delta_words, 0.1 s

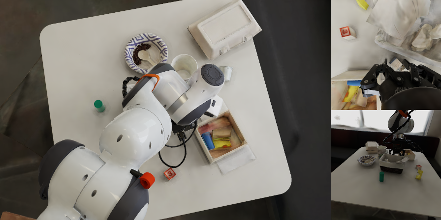R 43 1287 295, -24 96 -11, -40 1 92, 62. Camera 1311, 0 97 24, 100 0 0

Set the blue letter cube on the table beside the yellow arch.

R right 1 down 7 away 4 ccw 1 close 1
